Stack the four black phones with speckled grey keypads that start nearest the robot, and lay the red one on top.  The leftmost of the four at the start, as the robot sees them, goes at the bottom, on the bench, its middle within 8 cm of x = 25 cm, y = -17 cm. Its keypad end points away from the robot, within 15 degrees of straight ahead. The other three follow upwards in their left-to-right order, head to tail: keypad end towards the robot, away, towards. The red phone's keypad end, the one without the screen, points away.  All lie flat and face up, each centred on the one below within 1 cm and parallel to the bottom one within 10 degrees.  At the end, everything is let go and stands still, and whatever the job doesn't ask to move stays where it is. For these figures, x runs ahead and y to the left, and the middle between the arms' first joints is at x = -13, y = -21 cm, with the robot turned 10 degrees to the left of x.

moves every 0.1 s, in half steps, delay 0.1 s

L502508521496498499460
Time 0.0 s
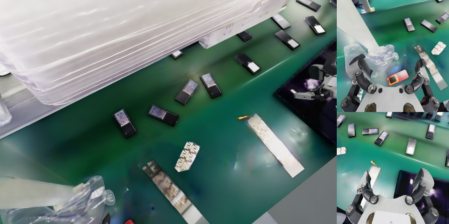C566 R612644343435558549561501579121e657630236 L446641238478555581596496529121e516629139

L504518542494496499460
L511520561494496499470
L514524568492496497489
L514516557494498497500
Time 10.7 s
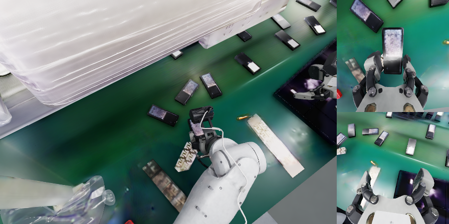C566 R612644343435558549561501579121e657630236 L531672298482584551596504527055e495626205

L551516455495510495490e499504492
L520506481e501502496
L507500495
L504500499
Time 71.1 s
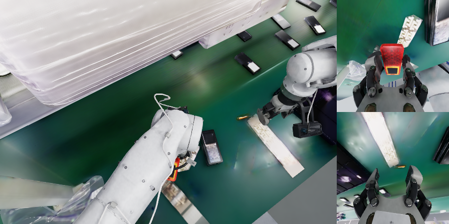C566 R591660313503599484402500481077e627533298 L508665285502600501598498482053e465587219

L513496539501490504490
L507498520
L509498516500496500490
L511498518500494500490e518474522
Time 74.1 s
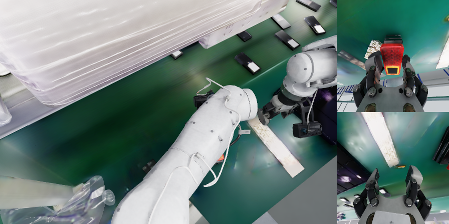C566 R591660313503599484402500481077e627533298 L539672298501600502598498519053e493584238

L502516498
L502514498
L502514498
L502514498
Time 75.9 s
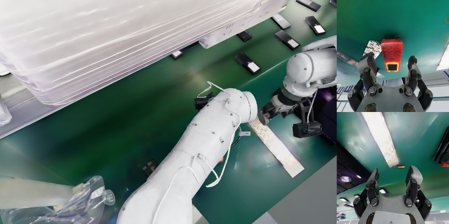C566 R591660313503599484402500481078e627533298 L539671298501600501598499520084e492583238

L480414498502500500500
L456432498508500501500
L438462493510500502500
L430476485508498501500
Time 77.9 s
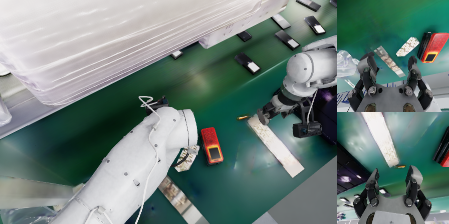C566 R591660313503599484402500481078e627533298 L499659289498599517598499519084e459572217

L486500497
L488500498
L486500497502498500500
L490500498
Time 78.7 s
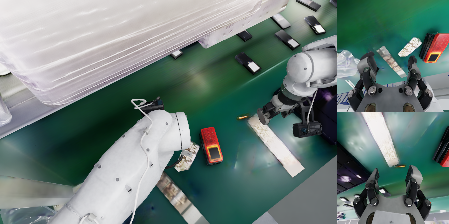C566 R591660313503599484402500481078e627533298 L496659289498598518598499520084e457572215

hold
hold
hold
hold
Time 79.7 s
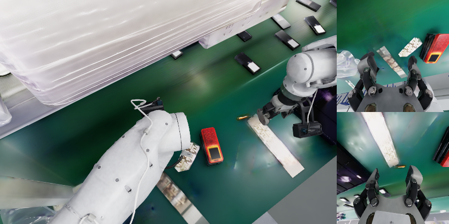C566 R591660313503599484402500481078e627533298 L496659289497598518598499520084e457572215

done
